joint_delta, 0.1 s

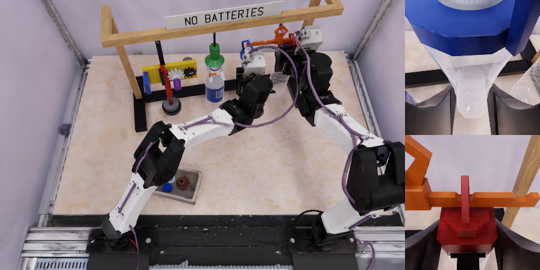R joints 11 91 64 26 2 0, 509 -215 287, 99 15 -3, 15 -99 -1, 56. L joints -51 131 108 10 -51 -13, 485 -101 203, 99 -1 -15, 0 -100 5, 33. Camera -157 16 960, 49 4 -87, 1 -100 -4

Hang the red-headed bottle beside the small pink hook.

R500500500500500500458 L501519535484501498467
